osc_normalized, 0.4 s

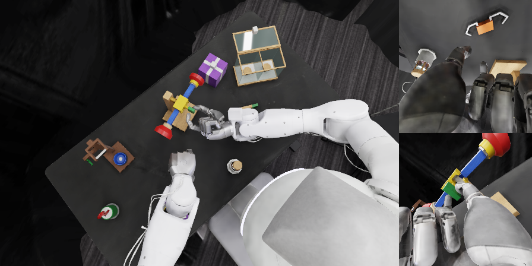R 532 -48 157, 93 13 34, 14 -99 -1, 21, tips -43 -82 197, -42 -109 196, -22 -77 98, -3 -78 93, 16 -85 82. L 411 93 97, 13 -1 -99, 86 -49 12, 34, tips -50 71 198, -50 112 197, -28 75 100, -8 77 94, 9 86 86. Camera 335 103 996, 14 -13 -98, -69 -72 0

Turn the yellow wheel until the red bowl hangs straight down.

[0.012, -0.006, -0.003, -0.003, -0.001, -0.005, 1.00, 0.015, -0.027, -0.014, 0.013, 0.037, -0.015, 0.000, 0.000, 0.000, 0.000, 0.000, 0.000, 0.000, 0.000, 0.000, 0.000, 0.000, 0.000, 0.000, 0.000, 0.000, 0.25, 0.000, 0.000, 0.000, 0.000, 0.000, 0.000, 0.000, 0.000, 0.000, 0.000, 0.000, 0.000, 0.000, 0.000, 0.000]
